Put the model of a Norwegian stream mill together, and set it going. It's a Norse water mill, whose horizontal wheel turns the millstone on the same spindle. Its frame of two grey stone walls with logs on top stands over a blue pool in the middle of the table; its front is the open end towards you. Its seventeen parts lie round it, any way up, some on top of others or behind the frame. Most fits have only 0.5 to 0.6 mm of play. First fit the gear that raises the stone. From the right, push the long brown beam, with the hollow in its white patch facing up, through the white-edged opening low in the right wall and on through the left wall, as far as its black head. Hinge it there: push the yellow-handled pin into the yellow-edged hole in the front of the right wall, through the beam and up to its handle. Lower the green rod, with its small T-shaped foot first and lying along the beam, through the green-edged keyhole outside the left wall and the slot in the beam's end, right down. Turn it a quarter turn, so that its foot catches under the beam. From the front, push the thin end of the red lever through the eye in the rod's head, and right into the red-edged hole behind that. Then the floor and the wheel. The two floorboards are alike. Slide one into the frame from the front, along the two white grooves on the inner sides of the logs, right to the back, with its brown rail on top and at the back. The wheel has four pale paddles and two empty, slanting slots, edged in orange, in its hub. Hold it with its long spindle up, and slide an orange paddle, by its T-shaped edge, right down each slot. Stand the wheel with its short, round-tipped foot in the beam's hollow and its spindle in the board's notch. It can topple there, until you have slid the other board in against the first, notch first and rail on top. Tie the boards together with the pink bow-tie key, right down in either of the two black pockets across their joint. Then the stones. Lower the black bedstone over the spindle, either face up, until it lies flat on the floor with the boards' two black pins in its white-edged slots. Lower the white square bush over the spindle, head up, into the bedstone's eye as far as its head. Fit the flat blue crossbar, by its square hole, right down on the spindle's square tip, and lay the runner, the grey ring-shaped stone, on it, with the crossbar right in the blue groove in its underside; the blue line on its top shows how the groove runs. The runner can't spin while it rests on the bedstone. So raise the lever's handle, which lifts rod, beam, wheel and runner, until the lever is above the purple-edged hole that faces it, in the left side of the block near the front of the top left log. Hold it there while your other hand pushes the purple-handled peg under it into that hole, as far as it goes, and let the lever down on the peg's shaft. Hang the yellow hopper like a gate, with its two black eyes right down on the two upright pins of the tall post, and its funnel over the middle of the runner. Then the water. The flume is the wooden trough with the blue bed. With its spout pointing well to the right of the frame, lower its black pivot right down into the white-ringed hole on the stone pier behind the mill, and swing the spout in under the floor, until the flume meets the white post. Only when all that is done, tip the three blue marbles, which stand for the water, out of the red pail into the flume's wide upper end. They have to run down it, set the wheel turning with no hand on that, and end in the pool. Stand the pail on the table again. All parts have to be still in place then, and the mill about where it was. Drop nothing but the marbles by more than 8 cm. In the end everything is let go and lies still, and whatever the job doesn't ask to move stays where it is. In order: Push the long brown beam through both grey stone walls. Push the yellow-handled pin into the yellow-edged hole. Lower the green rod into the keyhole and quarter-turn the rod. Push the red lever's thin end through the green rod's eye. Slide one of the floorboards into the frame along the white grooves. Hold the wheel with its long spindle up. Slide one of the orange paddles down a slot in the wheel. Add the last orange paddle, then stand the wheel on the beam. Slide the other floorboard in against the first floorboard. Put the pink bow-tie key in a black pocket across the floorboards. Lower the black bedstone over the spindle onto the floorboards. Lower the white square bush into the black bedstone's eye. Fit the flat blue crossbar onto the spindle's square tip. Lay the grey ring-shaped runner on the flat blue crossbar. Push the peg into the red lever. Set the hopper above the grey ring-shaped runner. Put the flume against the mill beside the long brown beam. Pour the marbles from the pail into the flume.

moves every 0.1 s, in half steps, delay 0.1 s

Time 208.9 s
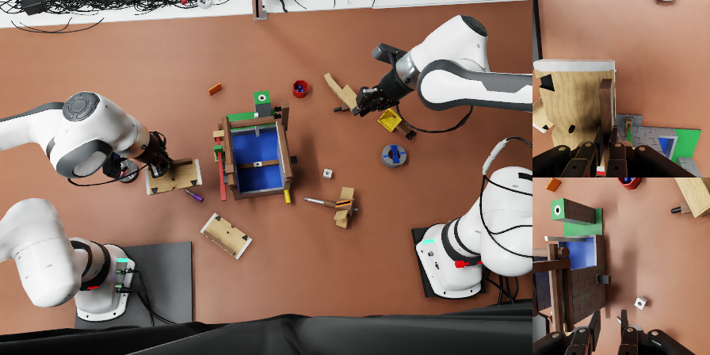C569 R561727383451587493586550513025e668628305 L431735347523597507479498598011e328637268

L573466449497502493490
L581470452
L570472464e537478497
L583474466499500494490e550472501
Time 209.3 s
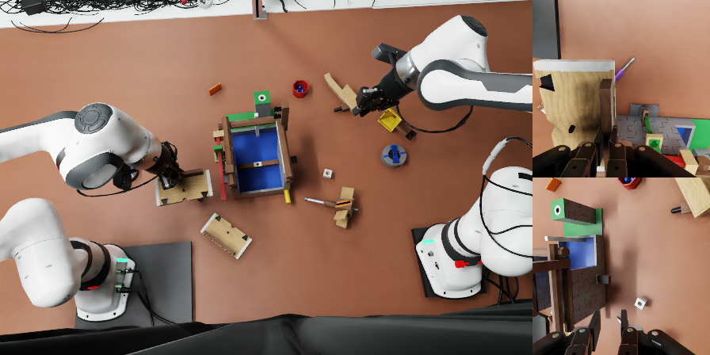C569 R561727383451587493586550513025e668628305 L440734338524597505480499598011e331635267

L591474469
L600474470501502496490
L587476478e564470506
L595478476e571468506
